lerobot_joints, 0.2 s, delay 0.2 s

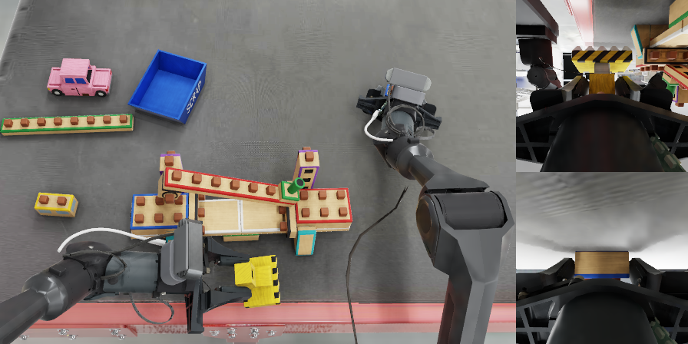R joints -1 129 -82 57 -23 -44, 591 -349 21, 82 -31 -49, 35 94 -1, 63. L joints -22 88 -34 83 -57 -43, 197 -10 112, 3 -94 -34, 100 3 0, 31. Camera -6 -4 840, 46 -5 -88, -4 -100 3
{"right_j1.pos": -0.7, "right_j2.pos": 128.6, "right_j3.pos": -82.1, "right_j4.pos": 56.6, "right_j5.pos": -23.3, "right_j6.pos": -43.8, "right_grip.pos": 74, "left_j1.pos": -22.4, "left_j2.pos": 88.5, "left_j3.pos": -34.1, "left_j4.pos": 82.8, "left_j5.pos": -57.3, "left_j6.pos": -43.1, "left_grip.pos": 36}

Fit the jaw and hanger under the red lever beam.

{"right_j1.pos": -1.3, "right_j2.pos": 120.8, "right_j3.pos": -78.5, "right_j4.pos": 61.7, "right_j5.pos": -18.0, "right_j6.pos": -51.6, "right_grip.pos": 27, "left_j1.pos": -22.4, "left_j2.pos": 88.5, "left_j3.pos": -34.1, "left_j4.pos": 82.8, "left_j5.pos": -57.3, "left_j6.pos": -43.1, "left_grip.pos": 0}
